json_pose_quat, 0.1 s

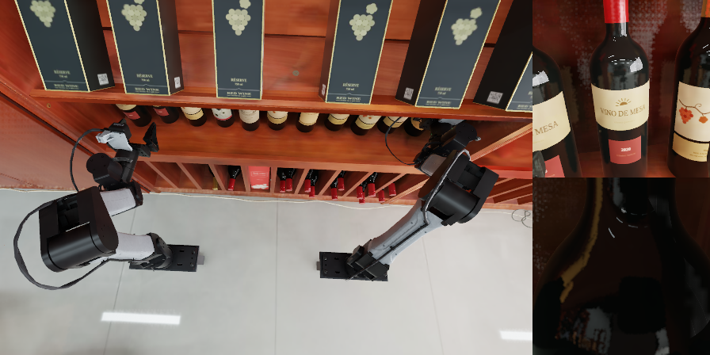R 517 -569 159, 98 -17 -1, -17 -98 -1, 90. L 373 386 175, 100 -8 0, -8 -100 0, 90. Camera -10 -14 837, 33 0 -94, 5 -100 1
{"right": {"position": [0.517, -0.569, 0.159], "rotation": [0.059, 0.708, -0.065, 0.701], "gripper": 0.090}, "left": {"position": [0.373, 0.386, 0.175], "rotation": [0.029, 0.707, -0.029, 0.706], "gripper": 0.090}}

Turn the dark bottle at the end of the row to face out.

{"right": {"gripper": 0.087}, "left": {"rotation": [0.029, 0.708, -0.029, 0.706]}}
